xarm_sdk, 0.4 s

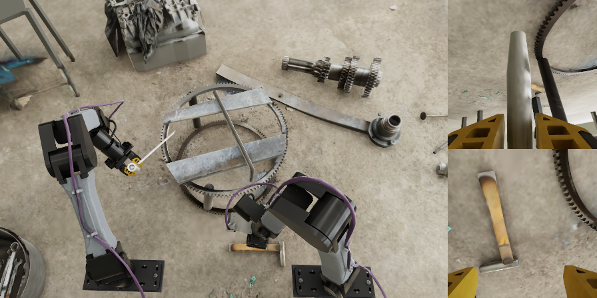R 154 -86 180, 10 11 -99, 99 -13 8, 62. L 341 321 220, -28 -52 -81, 78 -62 13, 19. Camera -40 -7 1205, 42 3 -90, 3 -100 -2
right.set_servo_cartesian([153.7, -85.6, 180.3, 175.3, -6.8, 82.9])
right.set_gripper_position(564)
left.set_servo_cartesian([341.0, 321.4, 219.9, 171.1, 35.1, 46.3])
left.set_gripper_position(176)

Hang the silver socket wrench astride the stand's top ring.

right.set_servo_cartesian([124.9, -86.5, 140.0, 180.2, -2.8, 88.8])
right.set_gripper_position(562)
left.set_servo_cartesian([331.3, 269.2, 219.8, 187.0, 49.7, 63.9])
left.set_gripper_position(0)
